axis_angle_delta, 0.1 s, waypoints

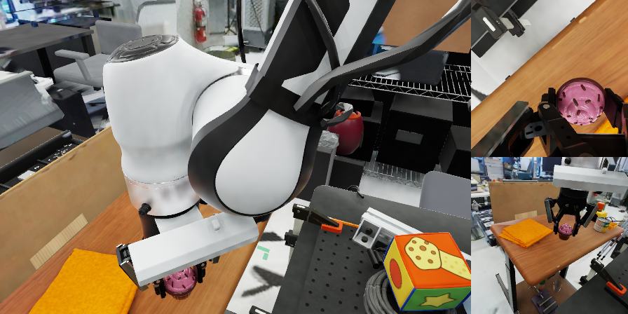R 463 175 78, 0 0 -100, 63 78 0, 52. Camera 254 422 507, 36 -76 -55, -90 -43 0

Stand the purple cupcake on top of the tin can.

position: 0.5 -6.9 2.7; rotation: -0.56 -0.07 0.83 0.9; gripper: 1.2
